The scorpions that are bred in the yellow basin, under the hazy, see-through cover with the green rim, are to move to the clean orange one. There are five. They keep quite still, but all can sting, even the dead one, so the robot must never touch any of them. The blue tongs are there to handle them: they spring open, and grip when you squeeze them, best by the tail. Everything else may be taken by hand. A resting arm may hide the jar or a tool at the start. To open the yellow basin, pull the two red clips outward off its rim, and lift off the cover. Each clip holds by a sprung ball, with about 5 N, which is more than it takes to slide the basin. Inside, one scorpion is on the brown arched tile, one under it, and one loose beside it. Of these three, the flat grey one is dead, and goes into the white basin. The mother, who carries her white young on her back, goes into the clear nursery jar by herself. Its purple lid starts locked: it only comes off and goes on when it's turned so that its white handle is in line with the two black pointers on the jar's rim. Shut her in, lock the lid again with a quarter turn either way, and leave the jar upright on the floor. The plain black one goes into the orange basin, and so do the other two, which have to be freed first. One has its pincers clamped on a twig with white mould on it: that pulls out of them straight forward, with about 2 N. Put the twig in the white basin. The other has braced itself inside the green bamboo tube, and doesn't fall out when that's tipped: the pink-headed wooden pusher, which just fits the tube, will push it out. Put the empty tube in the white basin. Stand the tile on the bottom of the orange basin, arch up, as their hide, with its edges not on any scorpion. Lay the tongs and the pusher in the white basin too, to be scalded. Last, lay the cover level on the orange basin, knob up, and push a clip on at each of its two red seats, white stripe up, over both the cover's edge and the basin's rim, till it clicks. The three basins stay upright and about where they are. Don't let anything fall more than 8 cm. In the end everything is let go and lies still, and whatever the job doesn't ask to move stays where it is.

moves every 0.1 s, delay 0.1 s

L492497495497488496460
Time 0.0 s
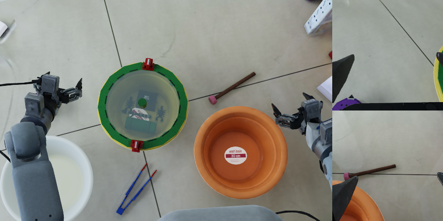C577 R598805332472558576594501533101e626739188 L431807351515559579598500481102e445761206

L484494490495477492460
L480501487492471488460
L471512484488468486467e436477487
L470523482483467485479e410471495
L466534475478463484489e429478510
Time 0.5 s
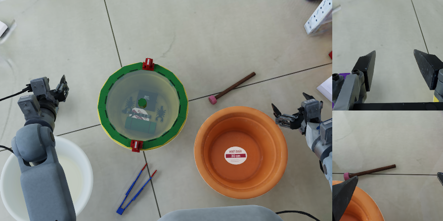C577 R598805332472558576594501533101e626739188 L422806349495564576596483521047e451763205

L467549467472457481500e469493528
L465553466470453481500e504506547
L468548472470453483500e525511565
L474543479472454486500e532509578
L483536489473459489500e526499587
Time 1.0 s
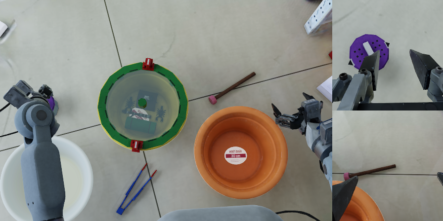C577 R598805332472558576594501533101e626739188 L406822339474588540560482578040e443761219

L490529498475467492500
L496516502486483496500
L501507502496496498500e498495514
L501504497e496500498
L499501498
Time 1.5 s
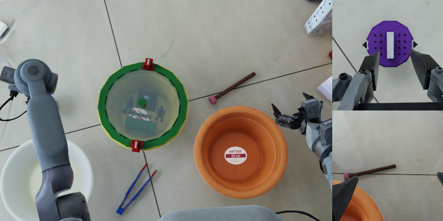C577 R598805332472558576594501533101e626739188 L403831338475597506526501597040e449758247

L500501498
L500501498
hold
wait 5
L498511500
L496522499500501501500
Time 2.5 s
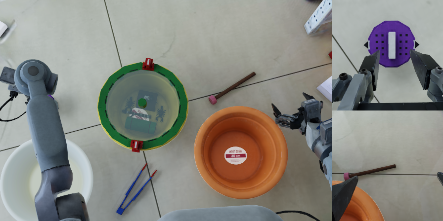C577 R598805332472558576594501533101e626739188 L402831338475597506526501597040e447758246

L495529496499502501500e485497496
L496530497e483496497
L495524497
L499518498
L499507501
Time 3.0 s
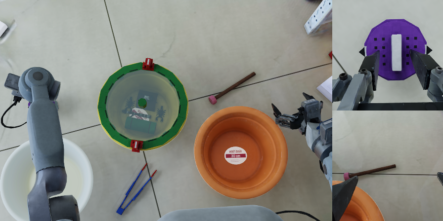C577 R598805332472558576594501533101e626739188 L401844337474596506527502596040e443757245

L498502501
L499499502
hold
hold
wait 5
L500500500500500500460
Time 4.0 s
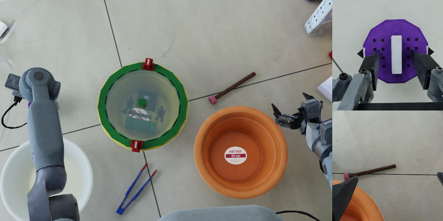C577 R598805332472558576594501533101e626739188 L400845337474596505527502596040e443757246

L500500500500500500460
L500500500500500500472
L500500500500500500489
L500500500500500500489
L500500500500500500489
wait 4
L500501501500516500490
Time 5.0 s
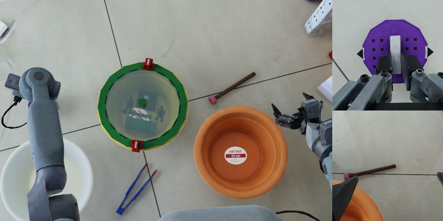C577 R598805332472558576594501533101e626739188 L400845337474596506527502596012e441756245

L500501501501531499490
L499502497500536500490
L500502496499536501490e439475477
L501502497499537501490e421453487
L498502493498538502490
